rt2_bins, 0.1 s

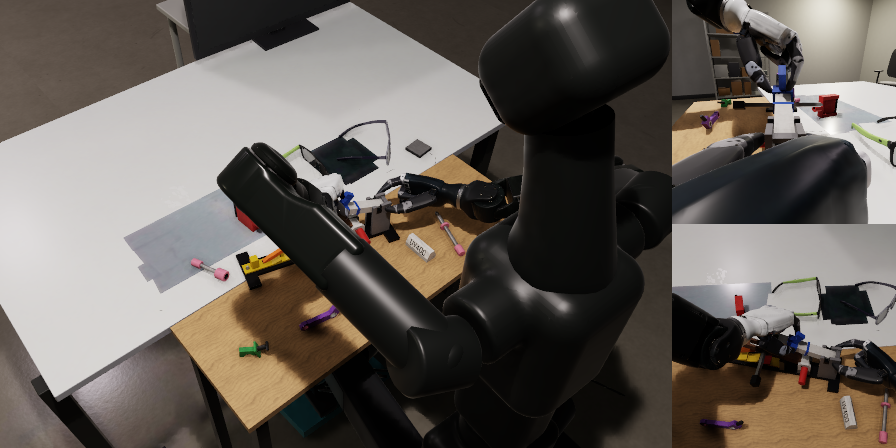R 448 -85 82, 23 97 1, 97 -23 0, 36, tips -31 82 170, -32 139 178, -33 99 117, -52 101 114, -69 103 109. L 462 4 111, 2 -46 -89, 88 -42 24, 20, tips -7 90 172, -7 133 184, 6 98 122, 25 101 123, 44 103 122. Camera -267 552 1054, 55 -39 -74, -58 -81 0

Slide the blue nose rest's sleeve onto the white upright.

0 128 128 128 128 128 128 255 128 128 128 128 128 128 128 128 128 128 128 128 128 128 128 128 126 129 129 127 127 255 128 128 128 128 128 128 128 128 128 128 128 128 128 128 128
